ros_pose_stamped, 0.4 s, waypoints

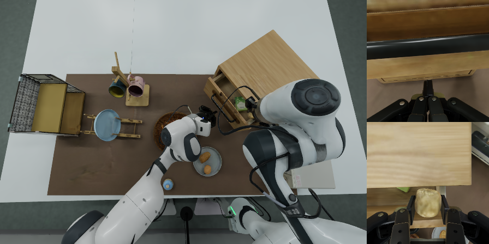R 584 -293 331, 12 -22 -97, -84 -55 2, 38. L 628 -164 189, 41 -70 -58, -87 -50 -2, 0. Camera 465 13 868, 16 -1 -99, -1 -100 1
right_pose: {position: {x: 0.5842, y: -0.2928, z: 0.3305}, orientation: {x: 0.873, y: -0.471, z: 0.106, w: 0.069}}
right_gripper: {position: 0.0384}
left_pose: {position: {x: 0.6284, y: -0.1638, z: 0.1892}, orientation: {x: 0.766, y: -0.450, z: 0.401, w: 0.222}}
left_gripper: {position: 0.0003}

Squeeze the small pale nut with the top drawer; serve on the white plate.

right_pose: {position: {x: 0.5924, y: -0.2963, z: 0.3187}, orientation: {x: 0.880, y: -0.461, z: 0.103, w: 0.055}}
right_gripper: {position: 0.0000}
left_pose: {position: {x: 0.6377, y: -0.1719, z: 0.1941}, orientation: {x: 0.770, y: -0.442, z: 0.401, w: 0.228}}
left_gripper: {position: 0.0000}
